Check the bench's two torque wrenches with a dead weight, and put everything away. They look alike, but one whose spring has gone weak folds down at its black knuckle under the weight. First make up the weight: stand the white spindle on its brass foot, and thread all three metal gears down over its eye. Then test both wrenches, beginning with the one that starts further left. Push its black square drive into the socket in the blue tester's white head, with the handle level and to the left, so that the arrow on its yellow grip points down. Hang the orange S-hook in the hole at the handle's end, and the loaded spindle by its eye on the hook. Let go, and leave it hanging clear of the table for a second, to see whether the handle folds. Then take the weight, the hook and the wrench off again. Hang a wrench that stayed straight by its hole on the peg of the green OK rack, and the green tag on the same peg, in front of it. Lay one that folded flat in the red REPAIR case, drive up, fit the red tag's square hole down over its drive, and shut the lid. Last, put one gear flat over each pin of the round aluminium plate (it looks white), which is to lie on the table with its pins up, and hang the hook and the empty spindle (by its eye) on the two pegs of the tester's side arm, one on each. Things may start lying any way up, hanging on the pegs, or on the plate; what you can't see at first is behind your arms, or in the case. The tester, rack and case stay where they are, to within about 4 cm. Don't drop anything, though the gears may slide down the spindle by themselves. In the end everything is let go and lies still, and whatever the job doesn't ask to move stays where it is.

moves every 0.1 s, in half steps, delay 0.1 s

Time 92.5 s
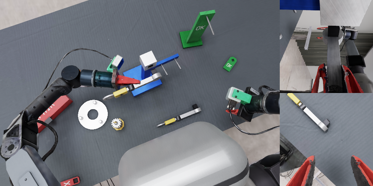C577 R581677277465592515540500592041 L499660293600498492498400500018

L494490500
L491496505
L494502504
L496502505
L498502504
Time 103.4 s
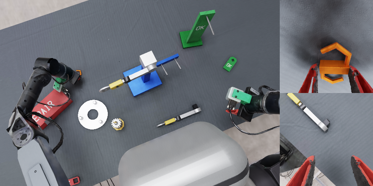C577 R581677277465592515540500592042 L421725320512598516417500556036

L499500502500498500465
hold
hold
hold
hold
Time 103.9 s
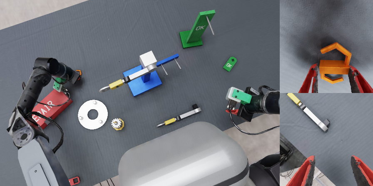C577 R581677277465592515540500592042 L421725320512598516417501556036

L498472499
L496444498
L494436500506508502490
L489442500509514504490
L499468487515528506490
L508480480520542508490
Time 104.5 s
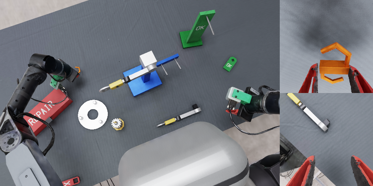C577 R581677277465592515540500592042 L423714320512597521424496564036

L510482476529548509490
L509484473532548511490
L508488469534548512490
L510490470533548514490
L513488469535546514490
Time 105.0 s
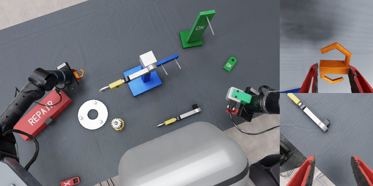C577 R581677277465592515540500592042 L428710316516590540457470585036

L515486469537544515490
L514486467539542516490
L514486465541542517490
L517486464543540517490
L517486464543538517490
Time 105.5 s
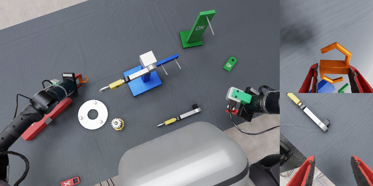C577 R581677277465592515540500592042 L433707310525574562498436577036

L518484462542538519490
L518484462542538519490
L520482461544538520490
L520484461543536522490
L521484459543536522490
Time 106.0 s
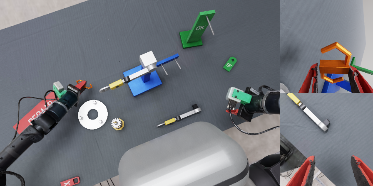C577 R581677277465592515540500592042 L440702303539552576534415541036

L523482460543538522490
L521482459542538524490
L518482462540536523490
L518484462540536523490
L518484462541536526490
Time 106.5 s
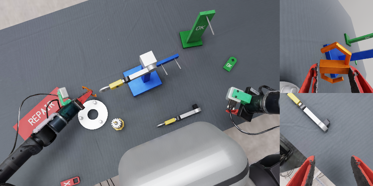C577 R581677277465592515540500592042 L448697292560529575558420485036

L518482460541538526490
L520482461540538523490
L521482463540540523490
L523480464538540522490
L523478466541542521490
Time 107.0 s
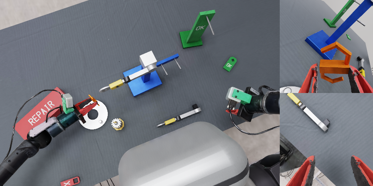C577 R581677277465592515540500592042 L454693282579519558558447438036

L525476465541544521490
L525480465539544520490
L525478465538544518490
L522480468535544514490
L523480470533542514490
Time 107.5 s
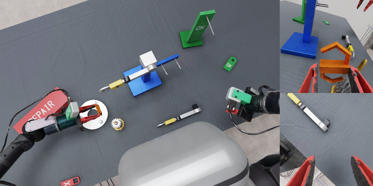C577 R581677277465592515540500592042 L460688272593518532535479409036

L520484478530536512490
L517484479524532510490
L508490490513516505490
L504494502506504502490
hold
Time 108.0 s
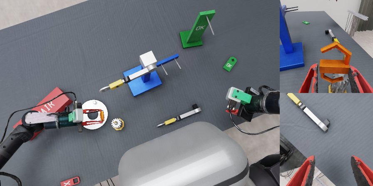C577 R581677277465592515540500592042 L463686267597521511512499401036

hold
L499496502
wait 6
L513504501499500497490
L526506500
L532508500
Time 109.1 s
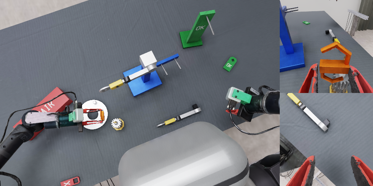C577 R581677277465592515540500592042 L464685267597521512512501401036

L535508499
L532508500496502498490
L532508500
L532508500
L532508500
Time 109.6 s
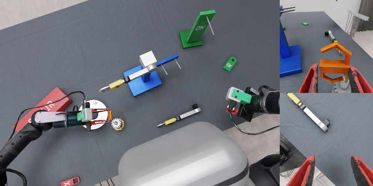C577 R581677277465592515540500592042 L471687268597521511511500401036

L520504499
L509502499
L503502499
hold
hold
L501502492499498497490
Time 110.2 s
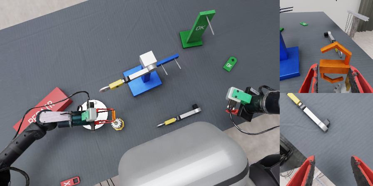C577 R581677277465592515540500592042 L474688268597521510511500401036

L500504485
L499502476
L496502477
L499500476
L501500477
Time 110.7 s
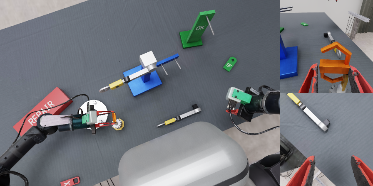C577 R581677277465592515540500592042 L475688264597520512512499401036

L500496485
L499494491
L498490495
L499486497
L498476499
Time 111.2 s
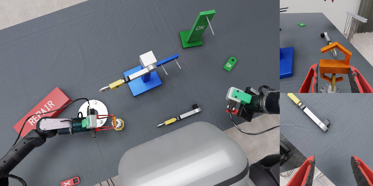C577 R581677277465592515540500592042 L475687262597519511511499401036

L498472499
L500470500498500499490
L500468500
L500468500
L504472502
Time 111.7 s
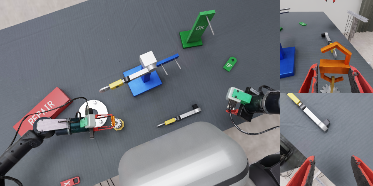C577 R581677277465592515540500592042 L474684262597521512513498401036

L504478500
L504478500
L506478500
L504478500
L504482500
L503490499
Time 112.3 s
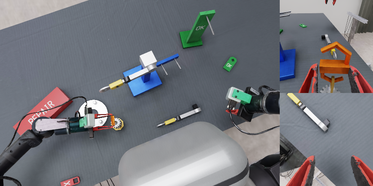C577 R581677277465592515540500592042 L474681262597520512513498401036

L501494498
hold
hold
hold
L499494508500496500490
L498490514502492501490
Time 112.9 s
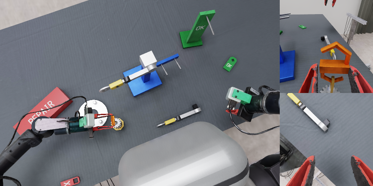C577 R581677277465592515540500592042 L475681262597520512512498401036

L496486524502486501490
L497484529500482500490
L495480535501480503490
L495476539501478503490
L494476541503478503490
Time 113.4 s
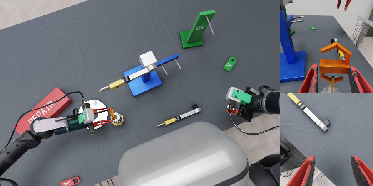C577 R581677277465592515540500592042 L474676268595520525526498403036

L492478540504478502490
L493482534504480502490
L492484529501484503490
L495488524501488503490
L495490522505490504490
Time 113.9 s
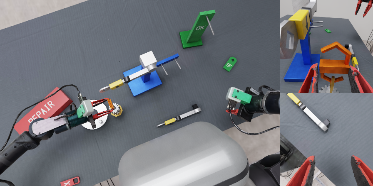C577 R581677277465592515540500592042 L473671277589520540542497409036

L497496514505494504490
L497500507503496503490
L495502507
L496502505
L495504507505498504490
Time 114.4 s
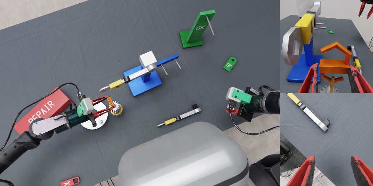C577 R581677277465592515540500592042 L473670278589520542543497410036

L495504507505498504490
L496502505
L497502503
hold
hold
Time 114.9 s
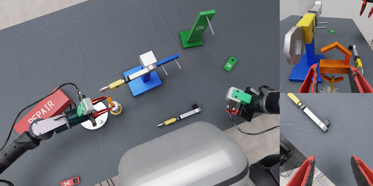C577 R581677277465592515540500592042 L473670278588520543544498410036

hold
L492500514501502498490
L489498526
L490496530501502498490
L493494527
L496496520
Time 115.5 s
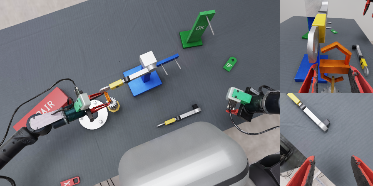C577 R581677277465592515540500592042 L470671284588520543544500410036

L498498514
L500500511
L499502513
L499504513
L500504511
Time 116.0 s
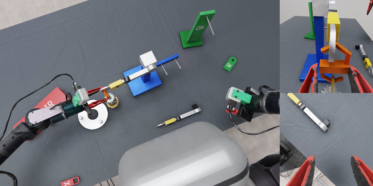C577 R581677277465592515540500592042 L468672287588520543544500410036

L501506507
L503506503
L504510502
L502512501
L500510500
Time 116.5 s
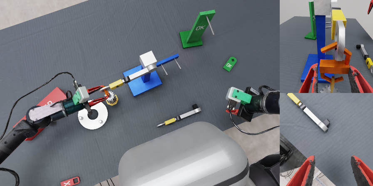C577 R581677277465592515540500592042 L468673288589519542543500410036

L500510500
L498508499
L499508502
L499508502
L500506500
L500506500
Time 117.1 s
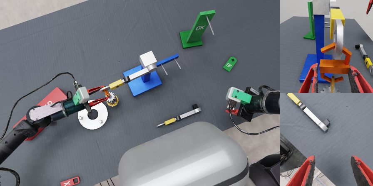C577 R581677277465592515540500592042 L468673288589519541542500409036

L500506500
L499504502
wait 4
L499502502500500500529
L499502502500500500529
L498502499500500500524
L499502493499502502505
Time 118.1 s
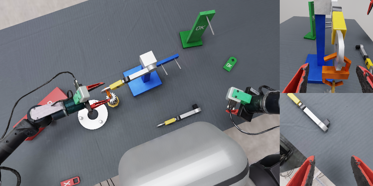C577 R581677277465592515540500592042 L469673289589519542543499410063

L499502493
L500502496
hold
hold
hold
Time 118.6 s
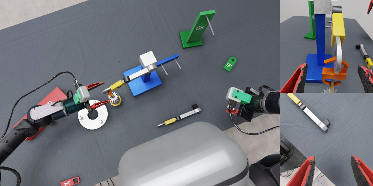C577 R581677277465592515540500592042 L468674289589519542543499410063

hold
hold
hold
hold
hold
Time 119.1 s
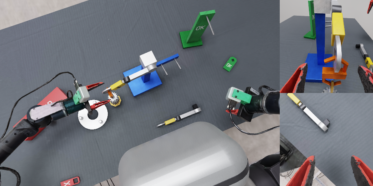C577 R581677277465592515540500592042 L468674288589519542543499409063

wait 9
L504512502
L507526503501498498500
L509536504
L513538505
L508522507500498500460
L504508506500498500460
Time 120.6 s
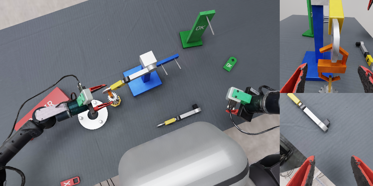C577 R581677277465592515540500592042 L470679288589519541542499409056

L498502506500498500460
L499500502500500500465
L499500502500500500465
L499500502500500500465
hold
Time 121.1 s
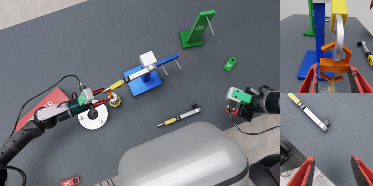C577 R581677277465592515540500592042 L470680289589519542543499410036

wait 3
L496488498
L493476495500502500490
L493466495
L493464495
L495466496
L497466497
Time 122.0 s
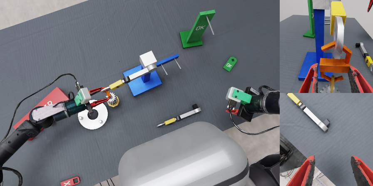C577 R581677277465592515540500592042 L469675288589519542543499410036

L499476497
L501486498
L503488499
L503488499
L503488499
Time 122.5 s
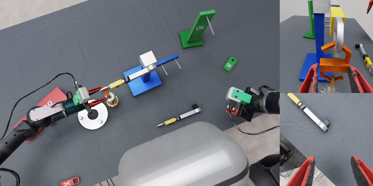C577 R581677277465592515540500592042 L468673288589519542543499410036

L503490499
L503490499
L503490499
L503492499
L502494501
L502496501
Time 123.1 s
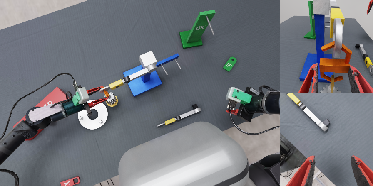C577 R581677277465592515540500592042 L468673287589519542543500410036

L502496501
hold
hold
hold
R475490509498488504500 L506494496498500499490
R447480519497476507500 L509488493496502498490
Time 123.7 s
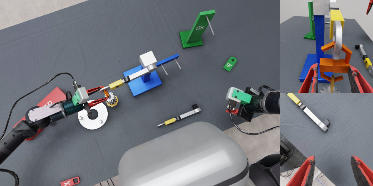C577 R580677277465593514539501592042 L468672287589519542543499410036

R415466532501464509500 L509488489
R398458534504458510500 L505490487
R387452534504456510500 L502496484
R387450534503456508500 L502500486
R385448533506458507500 L502504484
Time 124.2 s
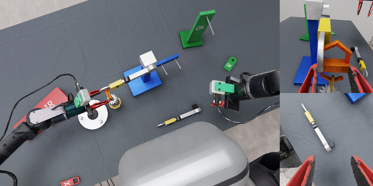C577 R559669284456590500508504600042 L471669284590519540541497409036

R385448529507460505500 L505506478
R386448525506462502500 L507508473
R384448524506464502500 L509510471
R384448524507466503500 L497510471
R385450522508468501500 L482510469
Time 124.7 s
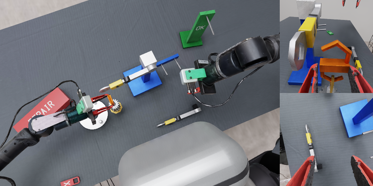C577 R533657292455589491479500598042 L474669278590519540541497409036

R386454520507472499500 L459506473
R386458520507474499500 L441504474
R390470520503478497500 L426502476
R394482522500480496500 L417500477498494504490
R411496518498486495500 L423498482499494502490
